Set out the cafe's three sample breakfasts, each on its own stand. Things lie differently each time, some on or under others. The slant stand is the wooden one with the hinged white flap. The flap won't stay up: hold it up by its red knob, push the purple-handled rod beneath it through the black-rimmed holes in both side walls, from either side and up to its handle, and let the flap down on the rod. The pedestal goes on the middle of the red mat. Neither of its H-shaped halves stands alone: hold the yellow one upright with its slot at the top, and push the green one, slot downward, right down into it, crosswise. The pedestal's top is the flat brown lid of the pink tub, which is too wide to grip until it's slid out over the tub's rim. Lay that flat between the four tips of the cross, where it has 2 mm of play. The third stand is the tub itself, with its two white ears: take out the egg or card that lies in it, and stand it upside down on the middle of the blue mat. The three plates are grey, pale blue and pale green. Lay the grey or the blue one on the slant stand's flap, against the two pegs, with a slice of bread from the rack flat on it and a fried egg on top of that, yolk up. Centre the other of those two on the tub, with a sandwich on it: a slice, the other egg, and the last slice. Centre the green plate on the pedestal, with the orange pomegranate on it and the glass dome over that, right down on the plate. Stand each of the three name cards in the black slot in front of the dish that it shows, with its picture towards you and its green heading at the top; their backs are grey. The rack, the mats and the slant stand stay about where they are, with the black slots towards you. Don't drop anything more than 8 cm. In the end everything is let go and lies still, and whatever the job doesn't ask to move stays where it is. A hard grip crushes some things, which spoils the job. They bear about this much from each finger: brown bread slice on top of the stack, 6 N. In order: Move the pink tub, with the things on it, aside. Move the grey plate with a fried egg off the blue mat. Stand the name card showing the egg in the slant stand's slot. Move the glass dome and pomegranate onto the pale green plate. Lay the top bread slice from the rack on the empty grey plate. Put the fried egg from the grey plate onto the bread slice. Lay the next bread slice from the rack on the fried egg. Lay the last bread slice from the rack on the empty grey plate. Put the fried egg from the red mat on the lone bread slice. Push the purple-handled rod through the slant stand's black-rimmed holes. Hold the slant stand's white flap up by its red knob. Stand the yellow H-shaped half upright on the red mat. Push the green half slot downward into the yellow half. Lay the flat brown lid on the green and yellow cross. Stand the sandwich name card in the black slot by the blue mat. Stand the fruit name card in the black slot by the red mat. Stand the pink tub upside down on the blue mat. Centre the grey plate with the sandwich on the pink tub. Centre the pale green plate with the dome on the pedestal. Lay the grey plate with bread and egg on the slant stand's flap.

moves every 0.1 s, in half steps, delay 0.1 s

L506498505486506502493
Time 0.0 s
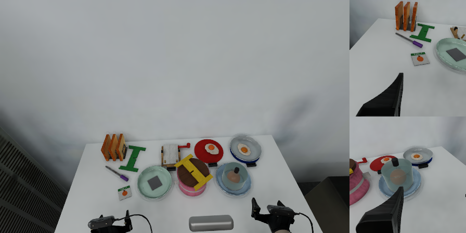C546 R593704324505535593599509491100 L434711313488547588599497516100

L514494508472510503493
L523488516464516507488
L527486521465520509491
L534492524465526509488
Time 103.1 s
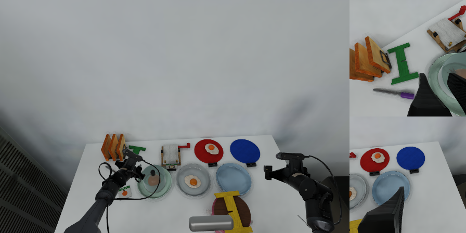C546 R604676346506570572600499493097 L448701367510566574589528463038

L416504549534464499492
L439502539528476497500
L442504541530482491500
L440508544531484486500
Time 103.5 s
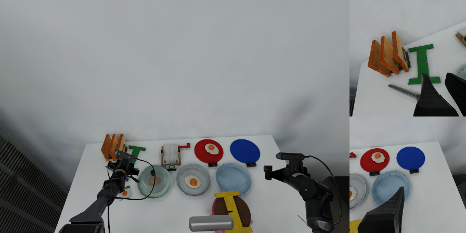C546 R604676346506570572600499493097 L437704373494556583593532485031

L445506541528486484500
L447512542527490478500
L452514541525494474500
L456514540523496474500
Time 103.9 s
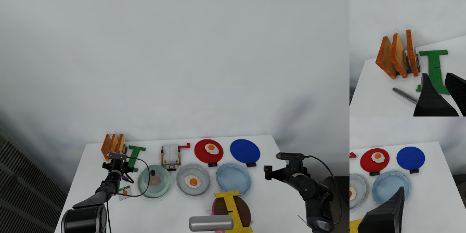C546 R604676346506570572600499493097 L427709379491548587597524497031

L470508538520500478500
L479502537519500482500
L484498533517500485500
L485496529514502488500
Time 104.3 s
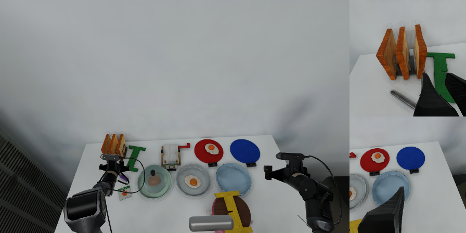C546 R604676346506570572600499493097 L421715383495544590599512500031

L487492526515502491500
L490490523513502493500
L494490521512502494500
L491490521511502493500
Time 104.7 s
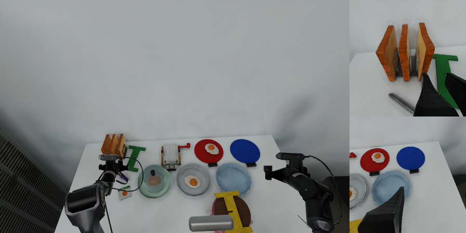C546 R604676346506570572600499493097 L419718386497542591600506500031

L491490521512502494500
L494486518512502494500
L497482513510502497500
L499480512511500499500
